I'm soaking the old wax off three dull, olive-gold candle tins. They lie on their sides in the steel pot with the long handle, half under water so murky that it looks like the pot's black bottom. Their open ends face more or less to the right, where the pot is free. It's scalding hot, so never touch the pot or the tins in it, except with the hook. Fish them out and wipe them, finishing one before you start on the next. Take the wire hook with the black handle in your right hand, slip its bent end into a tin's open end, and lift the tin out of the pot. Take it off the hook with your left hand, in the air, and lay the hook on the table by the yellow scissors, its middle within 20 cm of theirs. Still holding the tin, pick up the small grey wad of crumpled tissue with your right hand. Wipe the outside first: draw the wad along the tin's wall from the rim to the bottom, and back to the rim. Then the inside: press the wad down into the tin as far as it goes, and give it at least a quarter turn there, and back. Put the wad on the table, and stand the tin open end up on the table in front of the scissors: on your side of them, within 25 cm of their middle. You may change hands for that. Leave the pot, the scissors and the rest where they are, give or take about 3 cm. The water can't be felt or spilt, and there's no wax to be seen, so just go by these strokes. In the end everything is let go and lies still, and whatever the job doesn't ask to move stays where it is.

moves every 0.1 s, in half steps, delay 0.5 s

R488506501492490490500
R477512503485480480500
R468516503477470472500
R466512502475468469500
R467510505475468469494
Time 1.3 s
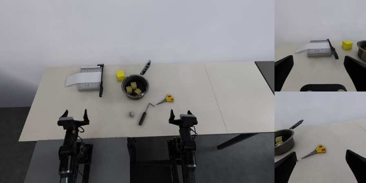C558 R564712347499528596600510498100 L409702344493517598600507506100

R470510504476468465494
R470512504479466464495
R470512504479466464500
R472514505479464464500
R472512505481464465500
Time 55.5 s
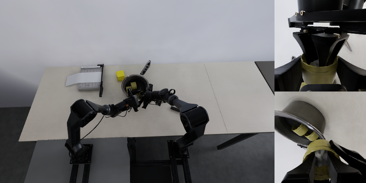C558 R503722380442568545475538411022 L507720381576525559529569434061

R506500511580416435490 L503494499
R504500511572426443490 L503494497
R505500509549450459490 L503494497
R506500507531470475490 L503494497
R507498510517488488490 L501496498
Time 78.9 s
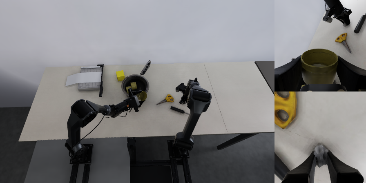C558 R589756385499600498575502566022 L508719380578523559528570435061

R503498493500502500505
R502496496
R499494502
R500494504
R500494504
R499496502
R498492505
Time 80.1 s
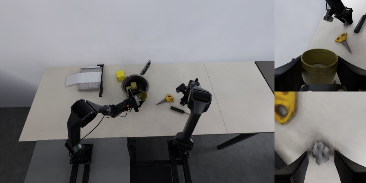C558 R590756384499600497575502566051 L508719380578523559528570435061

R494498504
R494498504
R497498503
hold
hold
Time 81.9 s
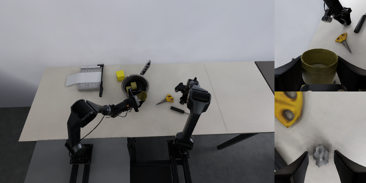C558 R588755386500600498570502571051 L508719380578523559528570435061

R500500500500500500460
R500500500500500500460
R500500500500500500462
R500500500500500500478
R500500500500500500478
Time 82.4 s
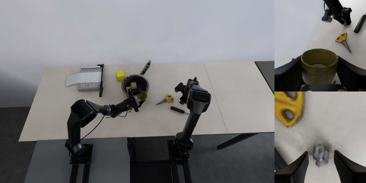C558 R588755386500600498569502572051 L508719380578523559528570435061

R500500500500500500478
hold
hold
hold
hold
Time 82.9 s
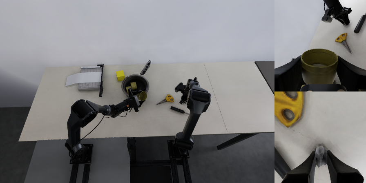C558 R588755386500600498569502572022 L508719380578523559528570435061

R498480499505516504490
R498458499512530508490
R492438499517542512490
R487434494518550515490
R473436488515552520490
R462438483514552522490
R446444478510550526490
R436448477509548528490
R424452474508546532490
R418454474505546533490
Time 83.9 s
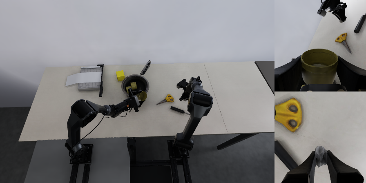C558 R587744387496600508582499558022 L508719380578523559528570435061

R415454475504544535490
R414454477503542537490
R412454476502540538490
R412454476500540539490
R410454475496538542490
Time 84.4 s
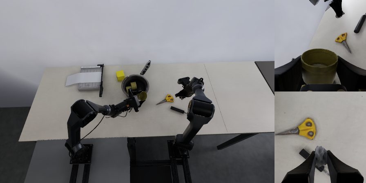C558 R576732383484597520595510529022 L508719380578523559528570435061

R411452473495538544490
R411452473493536545490
R410450475493534545490
R409450474490530546490
R409450474488528547490
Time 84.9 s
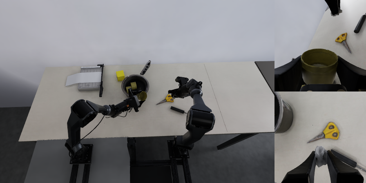C558 R559722379468590529595532504022 L508719380578523559528570435061

R413452474484524545490
R417454476482522545490
R438468481484516535490
R441484489478512530490
R443496494474510528490
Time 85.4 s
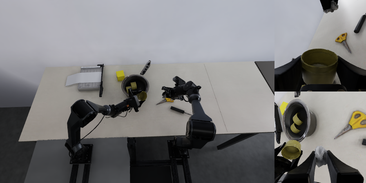C558 R541711374450579535580558482022 L508719380578523559528570435061

R449500497474508523490
R456510504478506519490
R467516509483506512490
R473520512487506509490
R479518512490506507490
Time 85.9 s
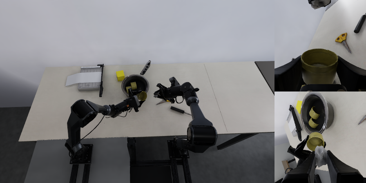C558 R526704370436569534561572467022 L508719380578523559528570435061

R483518514491506505490
R487518514491506505490
R487518514491506505490
R487516514493506506490
R490514513494506504490
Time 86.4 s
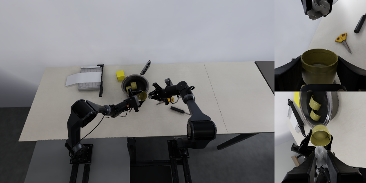C558 R518705369430566527553573458022 L508719380578523559528570435061

R494510513497506503490
R498508510497506501490
R500508509497506501490
R500508509497506501490
R500508509
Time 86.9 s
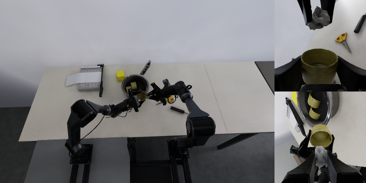C558 R516707370429566524551573454022 L508719380578523559528570435061

R499506506
R499504502
hold
hold
hold
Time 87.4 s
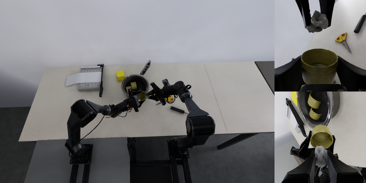C558 R515708371429565525550573453022 L508719380578523559528570435061

R515512524
R528520550
R532518556
R520522564
R502532563
R497528551
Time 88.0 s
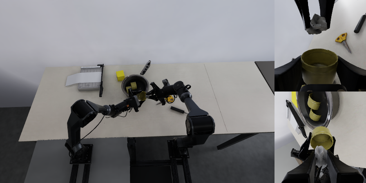C558 R515709372429565525549572451022 L508719380578523559528570435061

R488518527
R477508503
R477500496504498500490
R483502494
R485506504
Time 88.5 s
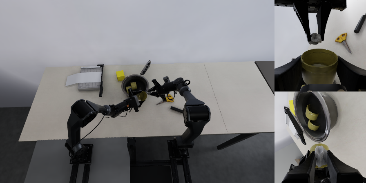C558 R518716383429566525549571450022 L508719380578523559528570435061

R481512509
R480518511
R478516510
R481512509504494500490
R484504506504494500490
